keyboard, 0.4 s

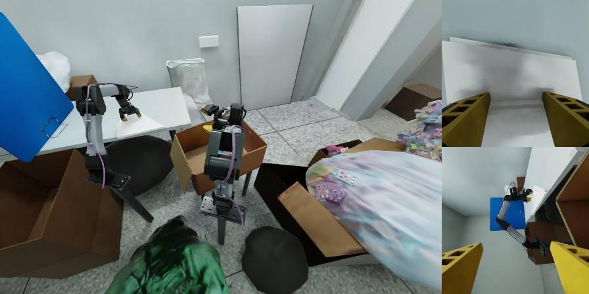R -80 464 616, -88 9 46, 8 100 -4, 92. L -638 684 908, -5 99 14, 88 -2 47, 71. Camera 715, 0 74 68, 100 -1 0

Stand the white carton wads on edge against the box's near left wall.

L> a1 r9 w3 i2 x1
